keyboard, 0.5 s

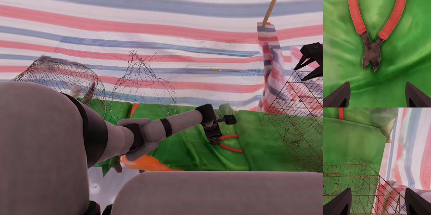R 546 269 449, -19 95 26, -4 -28 96, 53. L 270 573 365, 46 89 3, 3 1 -100, 55. Base. Camera 735, 0 72 69, 100 -1 0

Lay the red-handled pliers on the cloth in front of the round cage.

L> x1 B 22 -11 -2.1
